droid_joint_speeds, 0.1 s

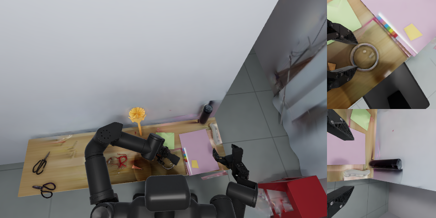R joints 25 -11 -32 -156 -3 72 42, 373 -332 218, 79 22 -57, 26 -97 -1, 108. L joints 84 160 56 -116 43 46 -25, 315 8 52, -5 -17 -98, -87 50 -4, 59. Camera 52 -4 1353, 44 3 -90, 4 -100 -1

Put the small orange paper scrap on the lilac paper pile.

[0.00, 0.00, 0.00, 0.00, 0.00, 0.00, 0.00, 0.00, -0.38, -0.01, -0.54, -0.19, -0.50, -0.24, -0.29, 0.44]
